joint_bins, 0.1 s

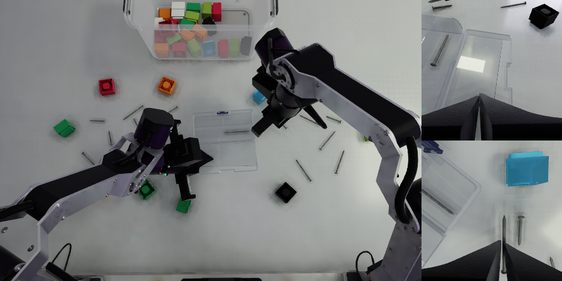R joints 25 119 82 -53 0 -17, 342 -135 35, -1 0 -100, 66 -75 0, 2. L joints -32 106 40 9 30 39, 262 23 14, 14 -68 -72, -98 -18 -1, 0. Camera 119 6 751, 24 1 -97, -3 -100 -2

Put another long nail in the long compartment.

128 128 128 128 128 128 0 128 128 128 128 128 128 0
